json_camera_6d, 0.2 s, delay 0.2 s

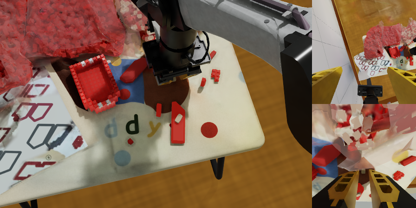R 34 -53 769, 0 39 92, 96 -26 11, 20. L -361 -100 460, -4 -10 99, 100 -2 4, 94. Camera 703, 1 -39 -92
{"right": {"position": [0.034, -0.053, 0.769], "rotation": [-0.281, -0.884, 0.374, 0.960, -0.257, 0.114], "gripper": 0.020}, "left": {"position": [-0.361, -0.100, 0.460], "rotation": [-0.013, -0.995, -0.102, 0.999, -0.017, 0.035], "gripper": 0.094}}

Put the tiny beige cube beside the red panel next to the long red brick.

{"right": {"position": [0.035, -0.051, 0.770], "rotation": [-0.282, -0.882, 0.379, 0.959, -0.256, 0.118], "gripper": 0.003}, "left": {"position": [-0.361, -0.101, 0.460], "rotation": [-0.013, -0.995, -0.103, 0.999, -0.017, 0.035], "gripper": 0.094}}
